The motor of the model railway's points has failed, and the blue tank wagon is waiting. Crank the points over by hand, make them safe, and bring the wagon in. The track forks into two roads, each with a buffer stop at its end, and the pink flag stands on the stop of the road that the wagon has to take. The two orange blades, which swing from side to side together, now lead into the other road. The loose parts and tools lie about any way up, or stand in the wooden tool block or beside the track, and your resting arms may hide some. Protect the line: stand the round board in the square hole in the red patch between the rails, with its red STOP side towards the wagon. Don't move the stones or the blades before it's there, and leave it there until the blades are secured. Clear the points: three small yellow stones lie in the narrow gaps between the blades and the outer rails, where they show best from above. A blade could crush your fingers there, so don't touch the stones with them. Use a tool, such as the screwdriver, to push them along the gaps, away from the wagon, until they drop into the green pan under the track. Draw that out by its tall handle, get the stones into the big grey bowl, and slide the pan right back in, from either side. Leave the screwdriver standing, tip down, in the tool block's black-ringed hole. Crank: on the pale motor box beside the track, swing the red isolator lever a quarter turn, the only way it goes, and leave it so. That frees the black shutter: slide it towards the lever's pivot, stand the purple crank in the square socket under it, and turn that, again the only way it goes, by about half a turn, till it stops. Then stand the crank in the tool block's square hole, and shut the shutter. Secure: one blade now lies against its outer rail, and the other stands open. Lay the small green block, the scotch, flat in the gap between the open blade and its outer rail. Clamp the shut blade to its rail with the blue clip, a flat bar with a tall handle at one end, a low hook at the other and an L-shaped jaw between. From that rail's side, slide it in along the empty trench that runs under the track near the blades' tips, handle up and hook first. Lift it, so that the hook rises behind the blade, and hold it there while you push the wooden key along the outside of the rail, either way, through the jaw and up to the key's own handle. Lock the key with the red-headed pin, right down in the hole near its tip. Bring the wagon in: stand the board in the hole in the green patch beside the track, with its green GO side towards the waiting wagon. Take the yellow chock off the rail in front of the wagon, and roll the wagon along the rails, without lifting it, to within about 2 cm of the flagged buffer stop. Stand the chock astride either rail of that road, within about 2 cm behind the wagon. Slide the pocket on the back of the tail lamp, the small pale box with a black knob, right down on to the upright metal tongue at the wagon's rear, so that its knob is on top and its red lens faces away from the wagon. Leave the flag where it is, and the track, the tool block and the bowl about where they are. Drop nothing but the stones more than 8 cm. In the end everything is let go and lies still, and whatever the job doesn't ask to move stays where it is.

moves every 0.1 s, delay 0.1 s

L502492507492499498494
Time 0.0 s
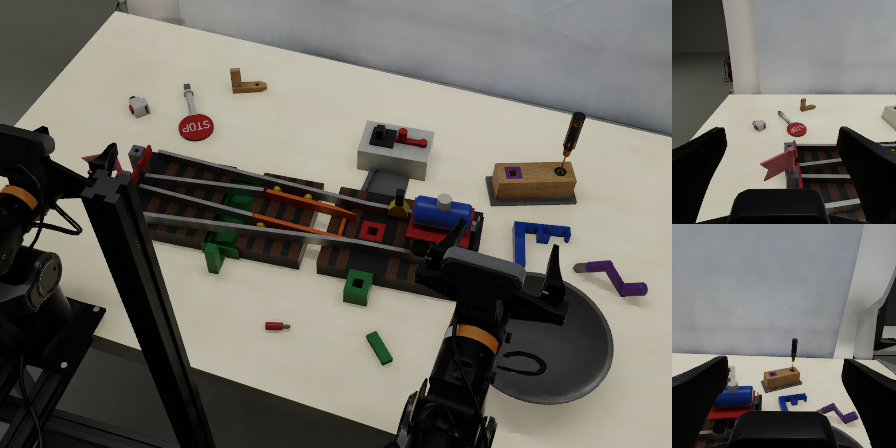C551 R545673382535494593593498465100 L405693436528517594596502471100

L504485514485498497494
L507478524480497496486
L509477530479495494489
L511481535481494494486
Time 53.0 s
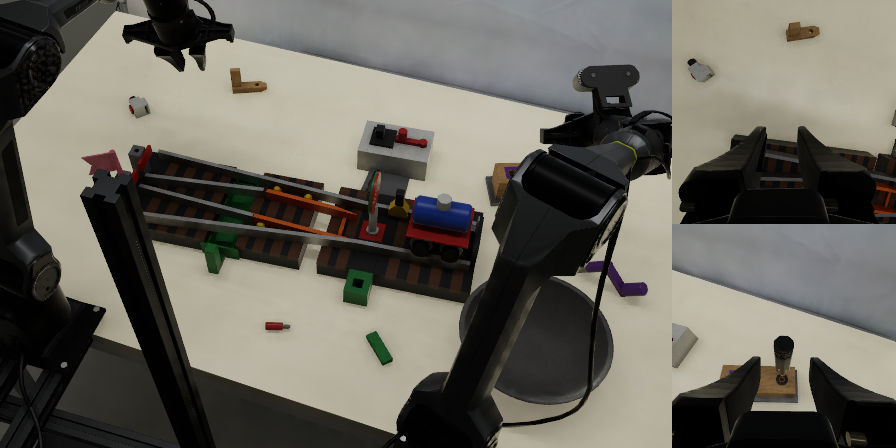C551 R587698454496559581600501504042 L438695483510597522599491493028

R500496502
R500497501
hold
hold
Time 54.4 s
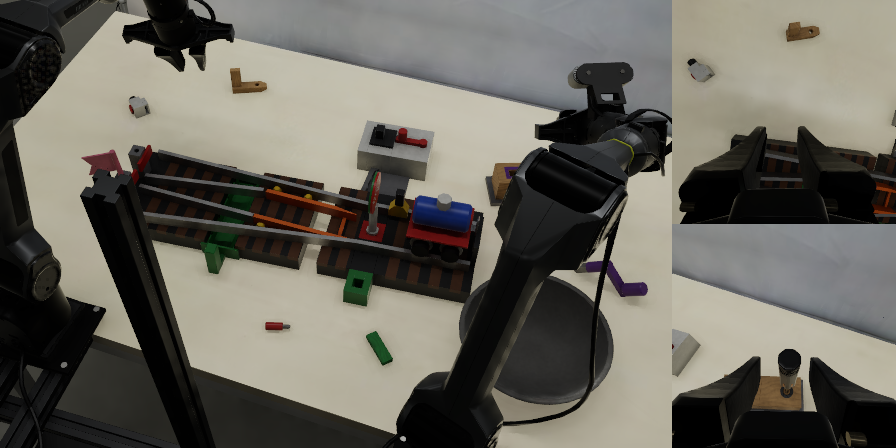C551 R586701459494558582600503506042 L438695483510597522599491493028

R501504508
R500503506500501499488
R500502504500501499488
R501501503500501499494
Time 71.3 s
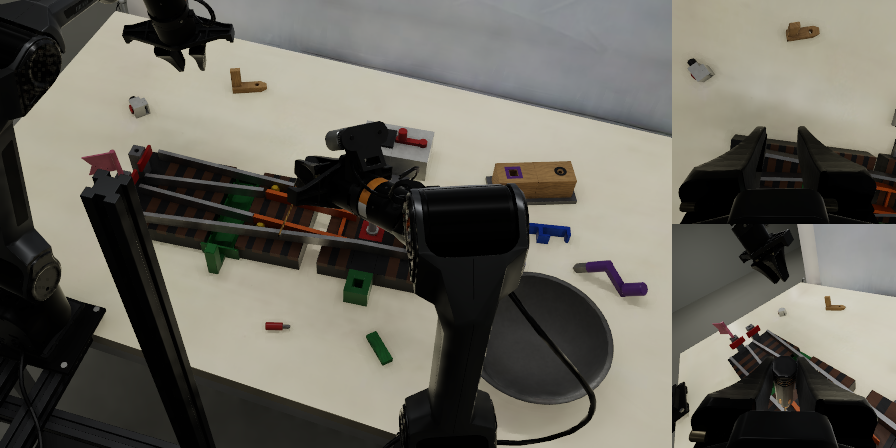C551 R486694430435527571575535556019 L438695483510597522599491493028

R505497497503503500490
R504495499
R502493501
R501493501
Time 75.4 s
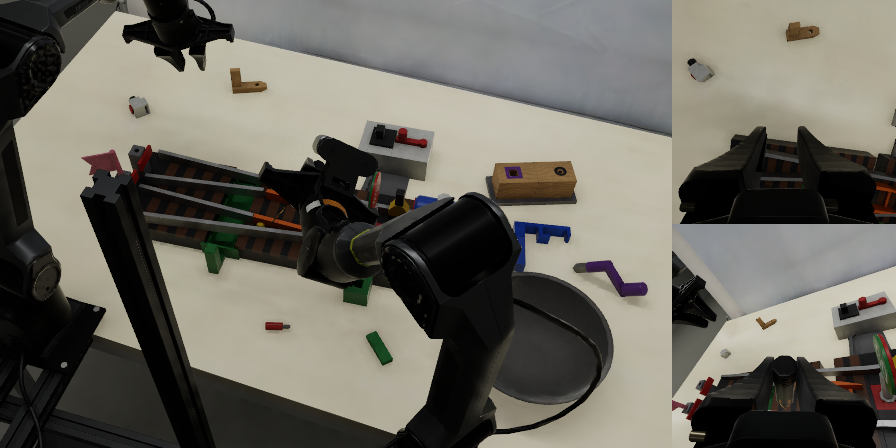C551 R489694429490531595586550493019 L438695483511597522599490493028

R498506501 L492479472500502484500
R497507500 L490485465498502482500
R497507500 L492493466497503484500
R497508500 L494498464497502484500
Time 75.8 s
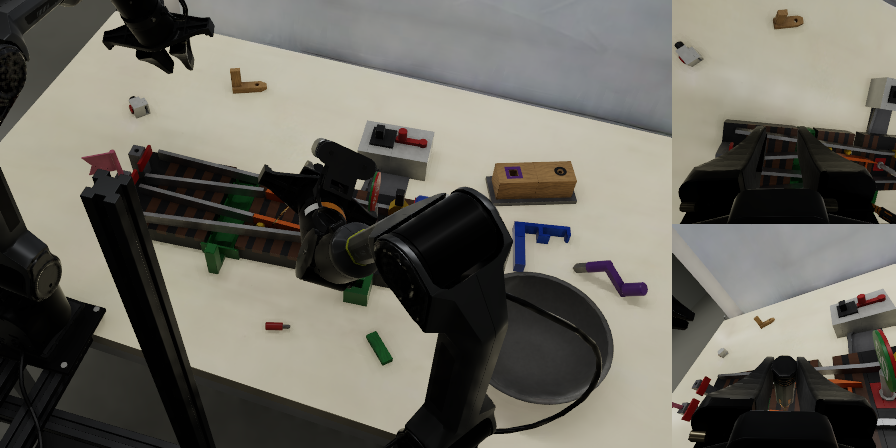C551 R489696429491531595586550492019 L435689474527594521596474492028

R497509500 L495500461498501483500
R498509499 L497501465498501484500
R497506499 L498503465499499483500
R495504499 L499504463499498482500
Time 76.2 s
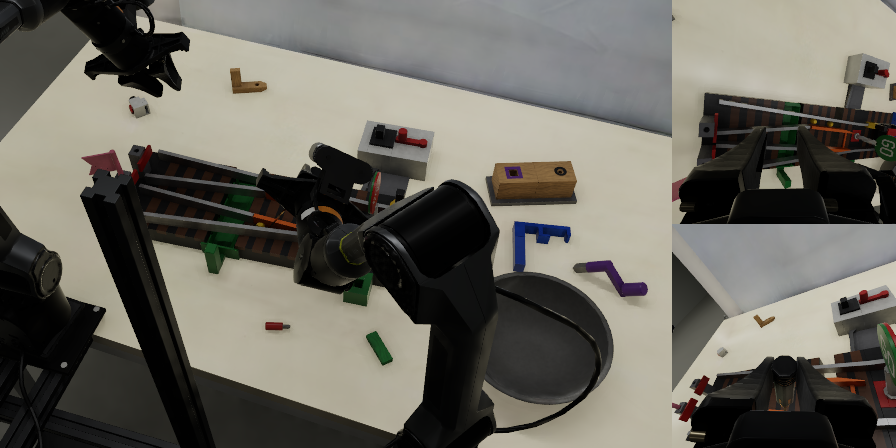C551 R488698430491531595586550492019 L432689461544588516590457492028

R495502499 L500504468500498484500
R495501500 L501502482501499490500
R495500501 L501500494501499495500
R494500502
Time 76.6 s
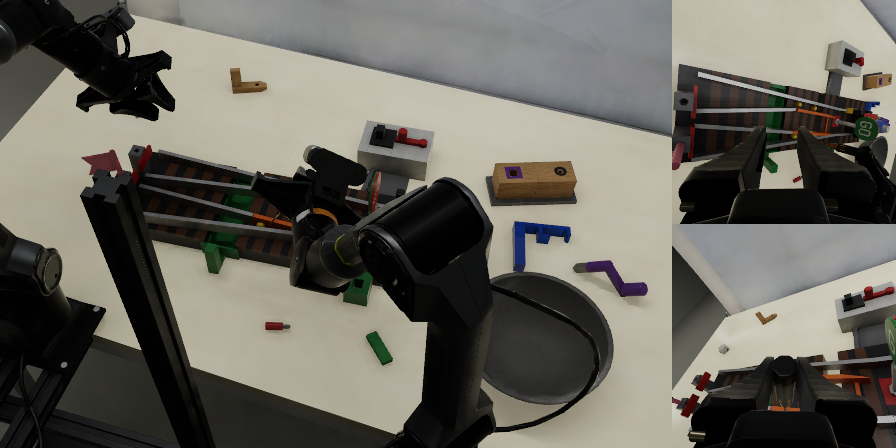C551 R486699430489531595586550493019 L432690451556581516583444494028

R494500502
R494500502
R494500501
R494500501
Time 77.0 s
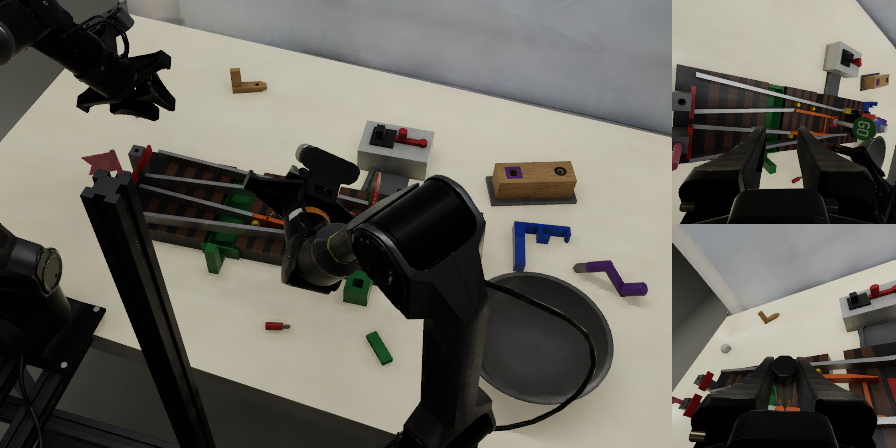C551 R483699430489531595586550493019 L432690451557581516582443494028

R494500502
R494500502
R494499502
R494499502
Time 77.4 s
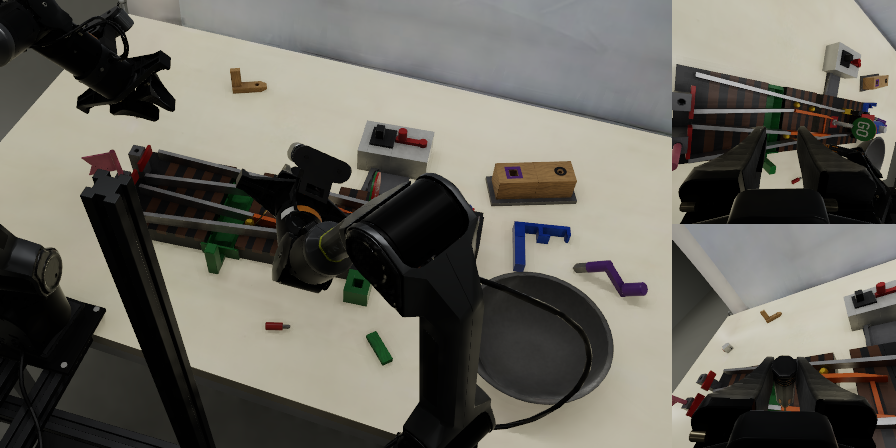C551 R481699431489531595586550493019 L432690451557580517582443494028

R494500502
R494500501
R494500501
R494500501
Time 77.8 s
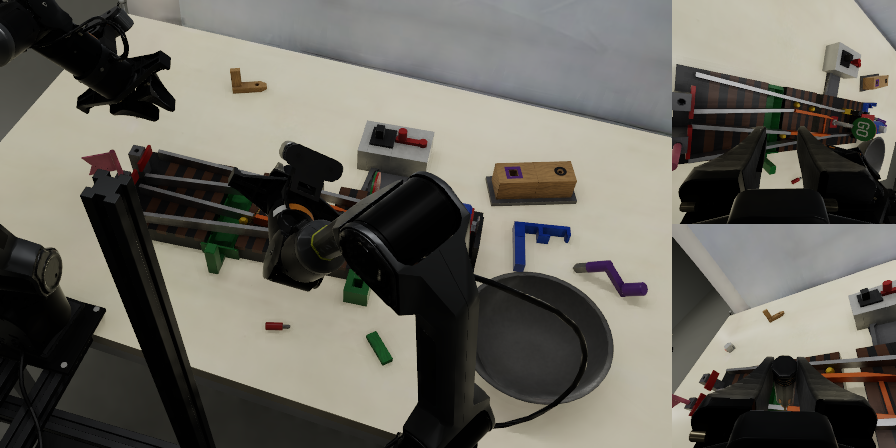C551 R478699432489531595586550493019 L432690451557580517582443494028

R494500502
R494500502
R494500502
R496494501
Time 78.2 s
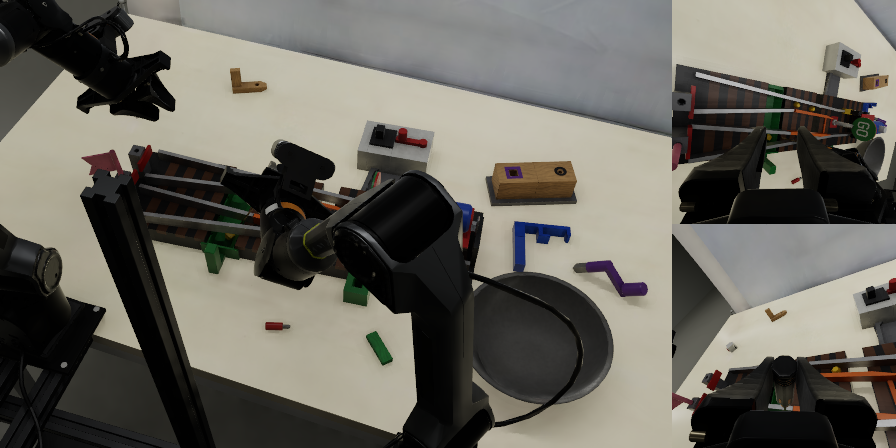C551 R476699432489531595586550493019 L432690451557580517582443494028

R498490500
R499489499
R499490499
R499490499
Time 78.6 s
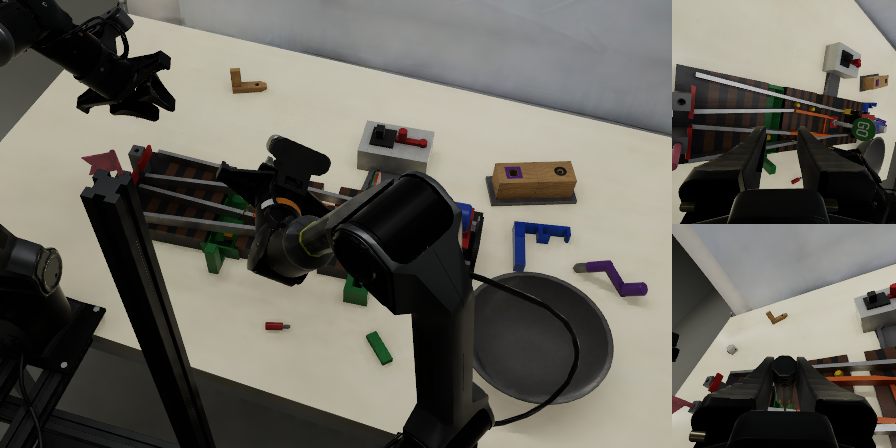C551 R475697433491530595587549493019 L432690451557580517582443494028

R499490498
R499490498
R499489498
R498492499
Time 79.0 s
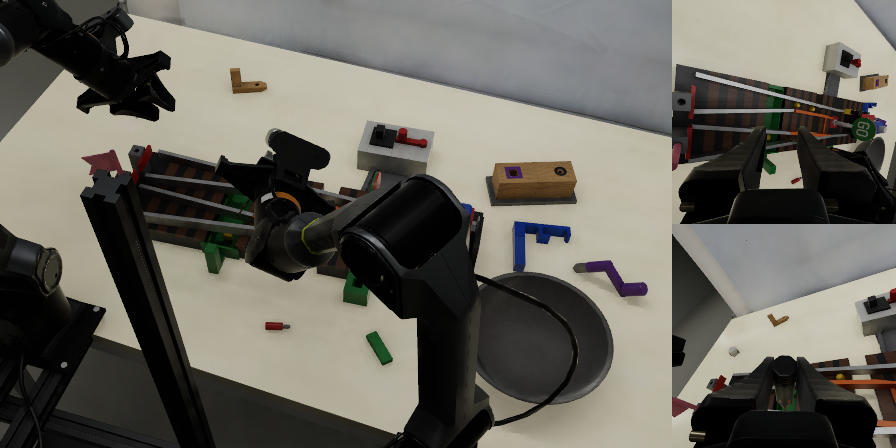C551 R475694433491530595587549493019 L432690451557580517582443494028

R498494499
R498497498
R499498498
R499498498
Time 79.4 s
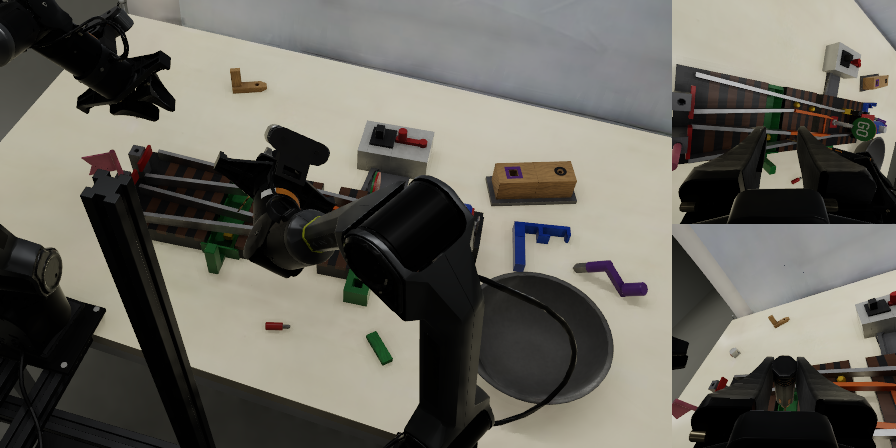C551 R475693433491530595587549493019 L432690451557580517582443494028

R499497498
R499498498
hold
hold
